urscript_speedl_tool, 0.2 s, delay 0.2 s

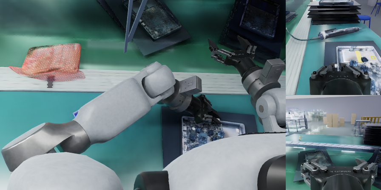R 374 648 596, -25 25 94, 97 1 25, 102. L 400 802 383, 84 54 -5, -7 0 -100, 16. Camera 825, 16 86 48, 98 -18 0

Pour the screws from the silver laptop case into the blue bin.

speedl(in_tool([0.000, 0.000, 0.000, 0.00, 0.00, 0.00]), a=5) # right
rq_move(0) # right
speedl(in_tool([0.007, -0.002, -0.002, 0.00, 0.01, 0.02]), a=5) # left
rq_move(255) # left
